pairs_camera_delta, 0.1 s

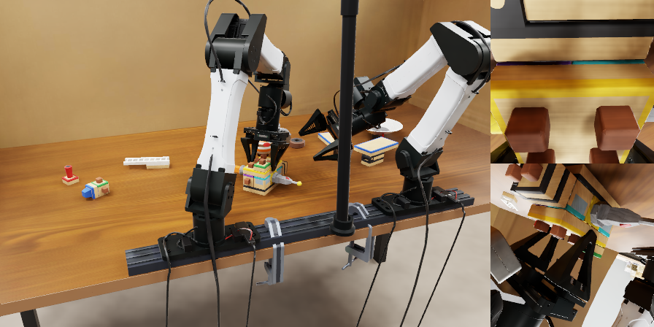R 167 -50 1110, -90 44 5, 29 67 -68, 95. L 44 1 1119, -11 98 17, 85 18 -49, 63. Camera 517, -1 -92 -40

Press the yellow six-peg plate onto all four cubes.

R: position x=+0 y=+0 z=+0 rotation rx=+0.0 ry=+0.0 rz=+0.0 grip=+1 | L: position x=+0 y=-2 z=+1 rotation rx=+0.1 ry=+0.0 rz=+0.3 grip=-35
